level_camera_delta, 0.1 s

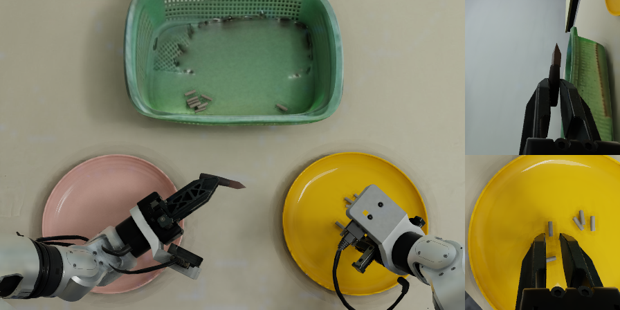R 164 886 172, -47 78 42, 67 1 75, 14. L -27 820 217, 82 -9 56, 4 99 10, 11. Camera 927, 0 95 30, 100 0 0

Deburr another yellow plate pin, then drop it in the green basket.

R502504497499500500501 L500500500500500500489
